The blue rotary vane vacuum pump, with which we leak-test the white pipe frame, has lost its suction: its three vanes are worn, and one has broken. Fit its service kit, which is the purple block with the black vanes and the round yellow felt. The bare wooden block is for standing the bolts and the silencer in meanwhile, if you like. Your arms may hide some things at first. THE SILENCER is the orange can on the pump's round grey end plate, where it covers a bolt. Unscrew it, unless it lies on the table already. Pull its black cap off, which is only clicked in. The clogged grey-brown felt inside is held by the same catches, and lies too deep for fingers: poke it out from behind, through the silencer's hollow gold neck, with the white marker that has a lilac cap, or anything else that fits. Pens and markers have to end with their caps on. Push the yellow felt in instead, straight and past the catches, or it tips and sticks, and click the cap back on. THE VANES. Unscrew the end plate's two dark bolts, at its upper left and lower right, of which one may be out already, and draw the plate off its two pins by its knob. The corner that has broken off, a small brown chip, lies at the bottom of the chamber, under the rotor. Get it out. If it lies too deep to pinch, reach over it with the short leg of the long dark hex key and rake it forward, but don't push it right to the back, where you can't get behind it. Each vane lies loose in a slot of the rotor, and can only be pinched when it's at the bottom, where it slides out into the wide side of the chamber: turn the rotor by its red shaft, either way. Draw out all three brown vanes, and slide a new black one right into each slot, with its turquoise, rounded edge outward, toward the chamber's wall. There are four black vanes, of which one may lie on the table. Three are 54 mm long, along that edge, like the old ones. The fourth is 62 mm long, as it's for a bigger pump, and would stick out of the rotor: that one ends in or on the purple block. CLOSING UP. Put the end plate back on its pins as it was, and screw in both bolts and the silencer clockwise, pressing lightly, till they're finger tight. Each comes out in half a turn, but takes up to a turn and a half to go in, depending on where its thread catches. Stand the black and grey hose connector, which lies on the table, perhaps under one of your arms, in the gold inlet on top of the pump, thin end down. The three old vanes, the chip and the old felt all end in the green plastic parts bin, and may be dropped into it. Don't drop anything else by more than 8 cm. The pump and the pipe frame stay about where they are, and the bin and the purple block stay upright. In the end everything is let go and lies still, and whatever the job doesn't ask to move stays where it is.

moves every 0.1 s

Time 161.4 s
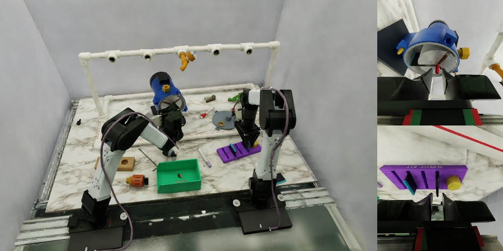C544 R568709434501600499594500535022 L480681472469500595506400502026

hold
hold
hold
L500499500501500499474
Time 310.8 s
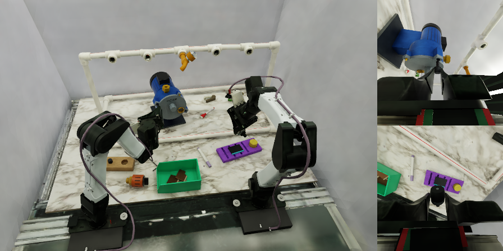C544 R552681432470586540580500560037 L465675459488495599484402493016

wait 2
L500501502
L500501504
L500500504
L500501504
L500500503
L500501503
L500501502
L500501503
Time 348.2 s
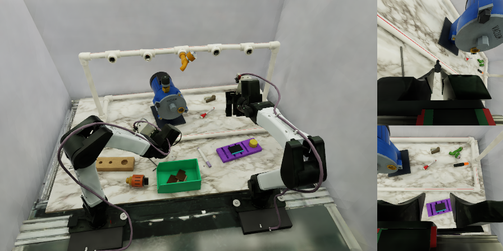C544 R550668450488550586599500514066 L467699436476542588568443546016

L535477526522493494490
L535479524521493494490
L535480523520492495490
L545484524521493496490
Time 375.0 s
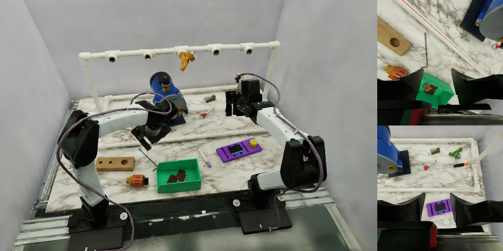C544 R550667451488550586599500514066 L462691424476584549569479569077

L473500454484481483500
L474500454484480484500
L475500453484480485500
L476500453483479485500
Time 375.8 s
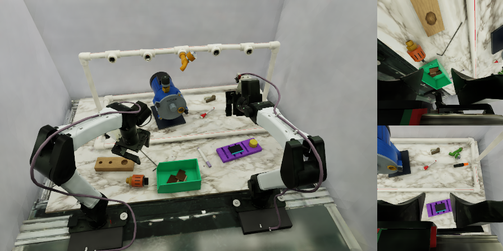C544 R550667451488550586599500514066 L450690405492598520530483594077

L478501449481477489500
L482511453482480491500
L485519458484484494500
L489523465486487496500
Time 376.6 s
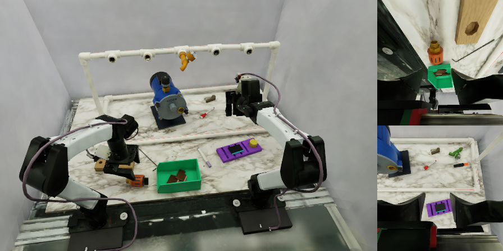C544 R550667451488550586599500514066 L444699392499600502507499600077

L497511493498498499500
L497510492498498499500
L497510492498498500500
L497510491497498500500
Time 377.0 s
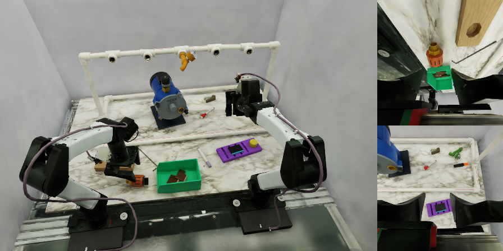C544 R550667451488550586599500514066 L444702393500600502507498600077

L497508492497498500500
L497506491497498500500
L497504491496498500500
L496503490496498501500
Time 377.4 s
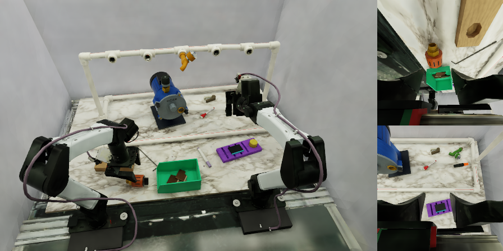C544 R550667451488550586599500514066 L444703393501600503507497600077

L496503490496498501500
L496503489496498501500
L496503490496499501500
L496501491496499501500
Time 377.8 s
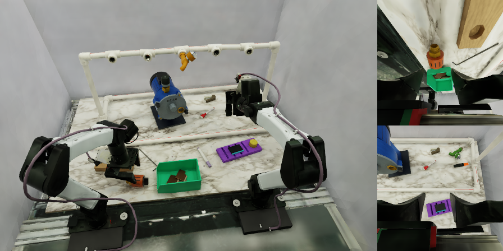C544 R550667451488550586599500514066 L444704392501600502506498600077

L497499493
L498499495
L499499497
hold
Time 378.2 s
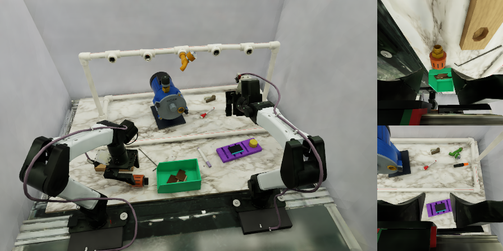C544 R550667451488550586599500514066 L443704390500600499505501600077

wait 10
L500504501
L501507502
L501510502
L501510501
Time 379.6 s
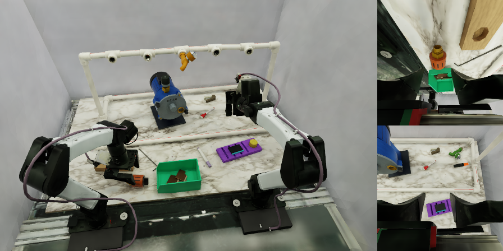C544 R550667451488550586599500514066 L443704391500600499505501600077

L500512500500500499500
L500513501
L500515501
L501514502
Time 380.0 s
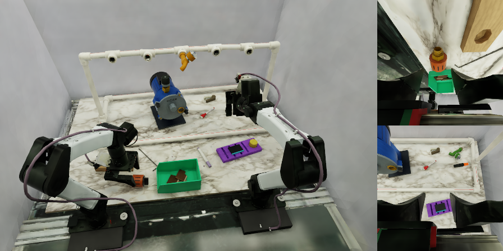C544 R550667451488550586599500514066 L443707390501600500505500600077

L501512502
L501509501
L500508500
L500508499
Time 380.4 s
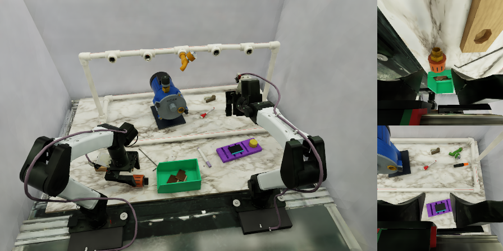C544 R550667451488550586599500514066 L443707391501600501505499600077

L499508499
L499508499
L500506499
L500504500
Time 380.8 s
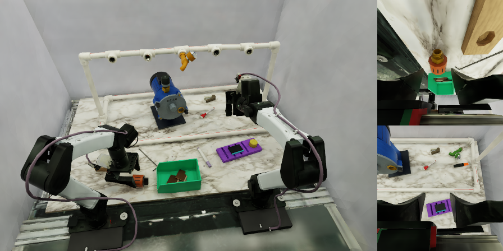C544 R550667451488550586599500514066 L443709391501600499504501600077

hold
hold
hold
hold
L499506499
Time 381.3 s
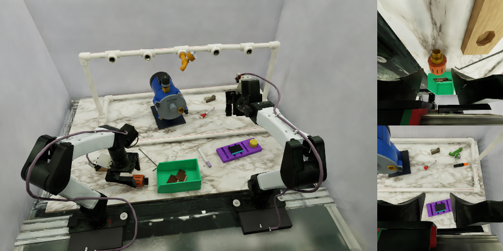C544 R550667451488550586599500514066 L443709391501600500505500600077

L499511499
L500514500
L501509501
L502506504
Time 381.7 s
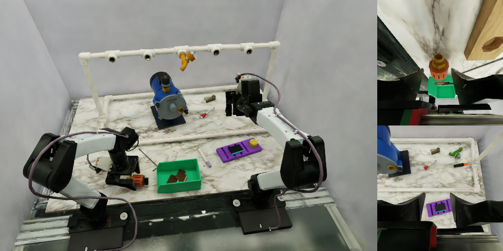C544 R550667451488550586599500514066 L442713390500600498505502600077

L502506503
L501508502
L501509501
L501509502
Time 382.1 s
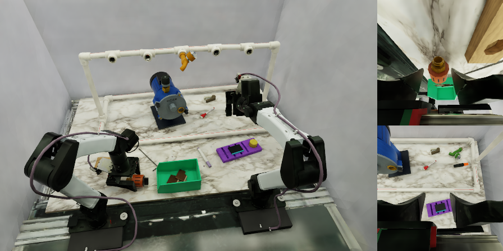C544 R550667451488550586599500514066 L442716390500600498505502600077

L502505503
L502503502
L502500502
L501499501
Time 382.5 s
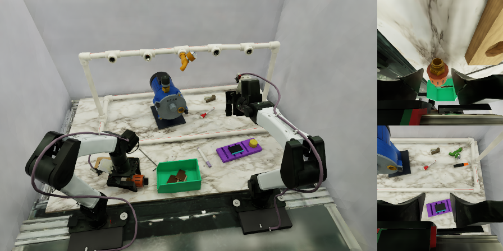C544 R550667451488550586599500514066 L443717390501600499505501600077

hold
hold
L501499501501499500460
L501499500501499500460
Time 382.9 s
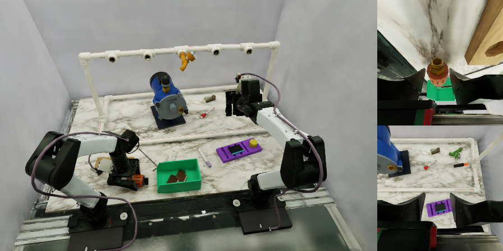C544 R550667451488550586599500514066 L443717390501600499505501600059

L500499501501499500460
L500499501501499500460
L500499501501499500460
L500499500500499500460
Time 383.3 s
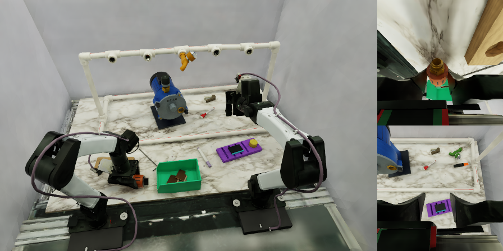C544 R550667451488550586599500514066 L443717390501600499504501600052

hold
hold
hold
hold
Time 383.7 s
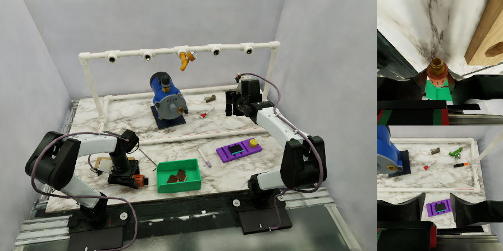C544 R550667451488550586599500514066 L443717391501600499504501600052

R489504492499496503500 L500484500
R478507484499492507500 L500470500
R477508483499492507500 L500469500
R471510476498490509500 L503460506501502499490
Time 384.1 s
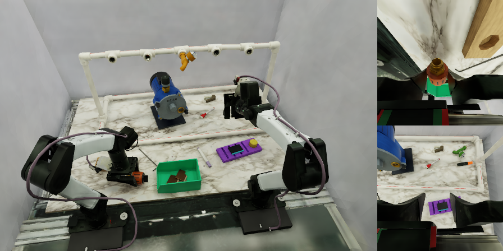C544 R547669448484550585598502518066 L443711391501600501504499600052

R466509475498488511500 L505458506500503499490
R462512471497487513500 L506454507499504498490
R460513470497486514500 L514460516500508495490
R460511470497486514500 L520469522500511492490
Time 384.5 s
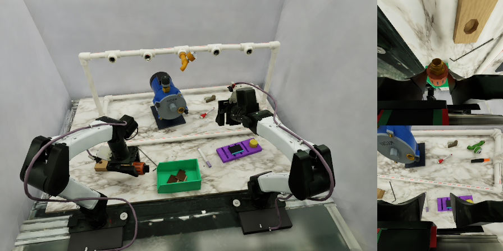C544 R537673440469550581595512529066 L446699395504600504506496600052

R459510471497486515500 L525478528499514490490
R469506479498490512500 L520487522499512492490
R469506479498490512500 L524488525500513491490
R467506478498489512500 L528487529503514490490
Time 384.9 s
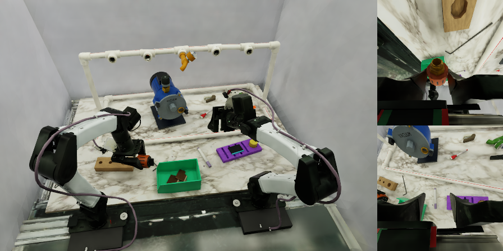C544 R528675433456549575590521538066 L451696401511599501516498599052

R462508473498487514500 L534485539504515487490
R460508470498486515474 L537488543505516486490
R460507470498486515474 L539490544506517485490
R459505470498486516482 L539491545507517485490
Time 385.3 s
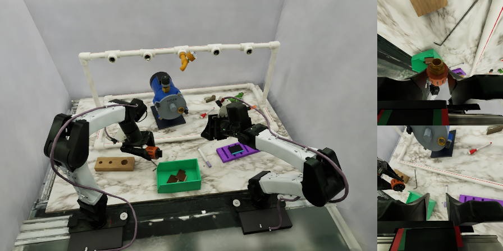C544 R517680425442546567581531549041 L460695411520598500528495596052

R470501480499490513500 L530491534506513488490
R470502487499492512500 L531493534507513487490
R467503492499493511500 L533494535507514487490
R463508493499492510500 L536496539507515486490
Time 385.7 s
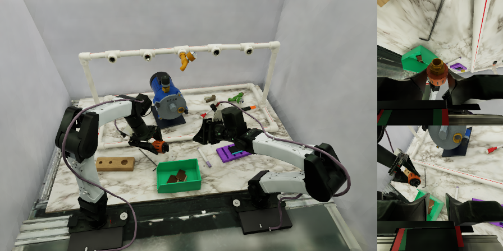C544 R508681421432541561573539556041 L467695419528596499537490592052

R469510493498493508500 L532496535506513488490
R477505500500496507500 L529496530506512488490
R482499504501498507500 L527495525506511489490
R483499505501498505500 L525495524506510490490
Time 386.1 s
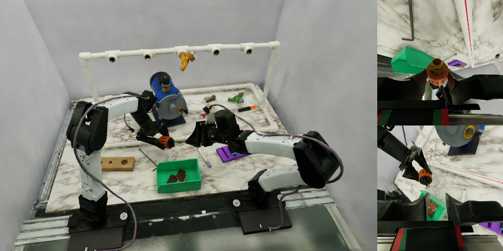C544 R502685421429539558570542558041 L473696427535594499543485589052

R485501504500498504500 L524497522506509490490
R487500503501498503500 L521496521505508491490
R488497503501499504500 L519495519505507492490
R488495502502499504500 L518494518505507492490
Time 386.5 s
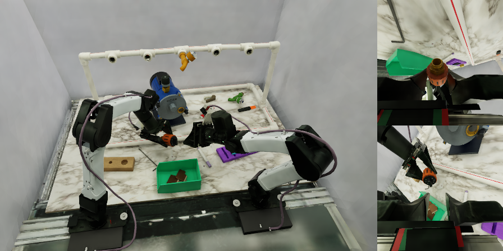C544 R499687423428540557569543558041 L476697430538592499546482587052

R489494503501499504500 L517495516505506492490
R489495503501499503500 L517495515505506492490
R490495504501499503500 L518495516505506493490
R491493504502499503500 L516495514504506493490
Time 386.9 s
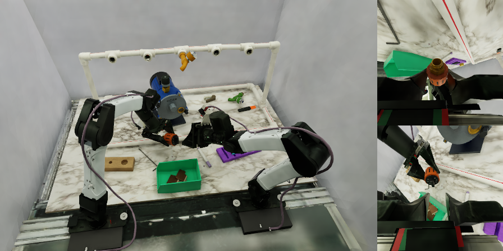C544 R498688423428540556569543558041 L478698432540592499548481586052

R492490503502499504500 L514494512504505494490
R492488502502499504500 L513494509504504494490
R493488502502500504500 L512494508504504495490
R493489502502500504500 L512494508504504495490
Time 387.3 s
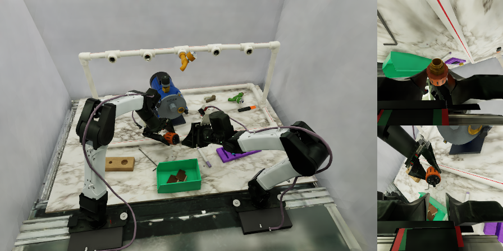C544 R498689423428540556569543558041 L479698433541591499548479585052

R493489502502500504500 L511494508503504495490
R494491502502499503500 L510494507503503495490
R496494502 L508496505502502496490
R498498500 L504498501
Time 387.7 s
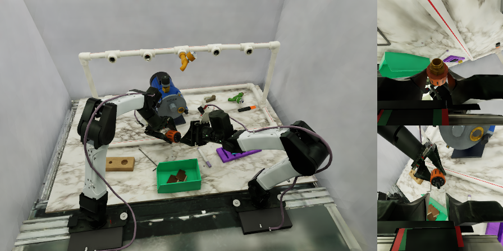C544 R496686424426536557567544559041 L481696435544590500550475583052

L502499500
hold
hold
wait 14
R497504502503498497494
